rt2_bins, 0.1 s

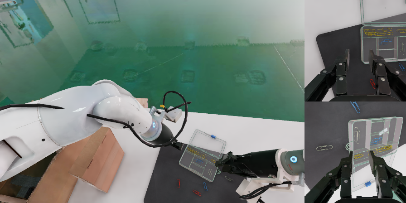R 464 -113 68, 14 48 -87, 26 83 50, 28. L 497 66 104, 26 -27 -92, -32 -93 18, 35. Camera 225 20 713, 60 25 -76, 26 -96 -12

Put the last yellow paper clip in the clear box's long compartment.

0 125 122 135 128 128 128 174 128 129 129 128 128 128 166
